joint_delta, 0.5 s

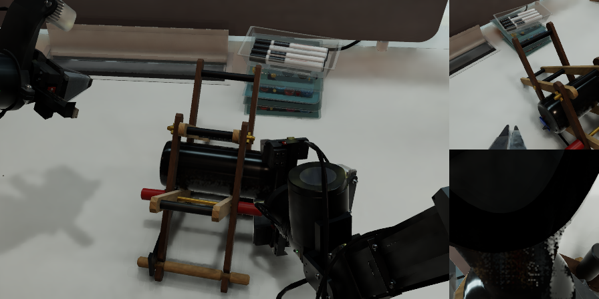R joints 26 118 57 47 5 100, 495 -60 85, 89 36 -29, -33 4 -94, 84. L joints -9 93 76 -13 24 15, 471 164 243, 71 -52 -47, -59 -81 0, 0. Camera -28 -56 625, 72 7 -69, 10 -100 0

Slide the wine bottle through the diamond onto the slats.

R496465452495495496501
